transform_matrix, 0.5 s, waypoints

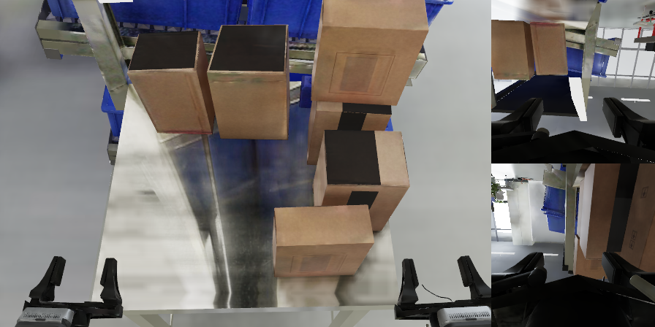R 186 -296 151, 100 5 -3, -5 100 -5, 75. L 186 294 152, 100 -3 -1, 3 100 -4, 76. Camera -33 -7 881, 50 4 -87, 1 -100 -3
right matrix: -0.025 -0.048 0.999 0.186 -0.054 0.997 0.046 -0.296 -0.998 -0.053 -0.027 0.151; gripper: 0.075
left matrix: -0.016 0.030 0.999 0.186 -0.040 0.999 -0.031 0.294 -0.999 -0.041 -0.014 0.152; gripper: 0.076

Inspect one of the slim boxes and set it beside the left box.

right matrix: -0.196 -0.064 0.979 0.195 -0.128 0.991 0.039 -0.296 -0.972 -0.117 -0.202 0.141; gripper: 0.073
left matrix: -0.205 0.027 0.978 0.192 -0.215 0.974 -0.072 0.285 -0.955 -0.225 -0.193 0.147; gripper: 0.074
